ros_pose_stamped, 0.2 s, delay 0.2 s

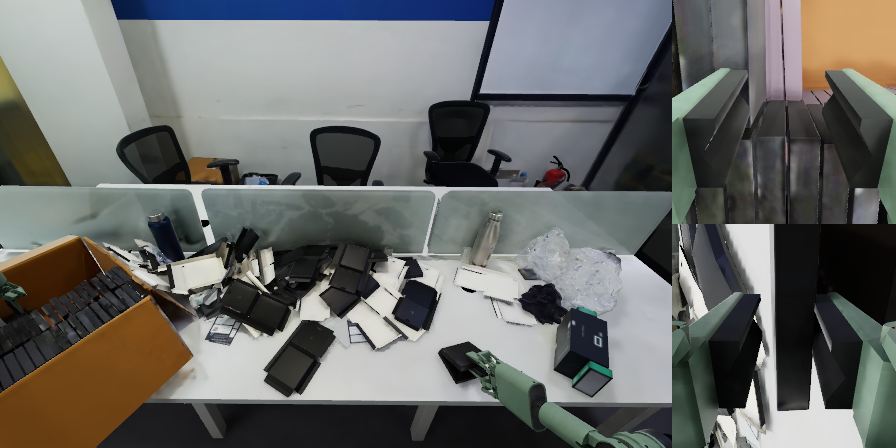R 521 -370 69, 79 22 -57, -55 -15 -82, 22. L 553 824 217, 10 15 -98, 82 -57 0, 35. Base. Camera 99 -1 821, 82 0 -58, 1 -100 0
right_pose: {position: {x: 0.5209, y: -0.3703, z: 0.0690}, orientation: {x: -0.704, y: 0.537, z: -0.282, w: 0.368}}
right_gripper: {position: 0.0225}
left_pose: {position: {x: 0.5525, y: 0.8244, z: 0.2166}, orientation: {x: -0.881, y: -0.464, z: -0.079, w: 0.043}}
left_gripper: {position: 0.0347}
base: {forward: 0.0000, left: 0.0000, turn_left: 0.000}

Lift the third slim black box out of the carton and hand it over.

right_pose: {position: {x: 0.5100, y: -0.3733, z: 0.0539}, orientation: {x: -0.704, y: 0.538, z: -0.282, w: 0.368}}
right_gripper: {position: 0.0351}
left_pose: {position: {x: 0.5628, y: 0.8380, z: 0.2167}, orientation: {x: -0.881, y: -0.464, z: -0.079, w: 0.043}}
left_gripper: {position: 0.0362}
base: {forward: -0.0001, left: -0.0001, turn_left: 0.000}
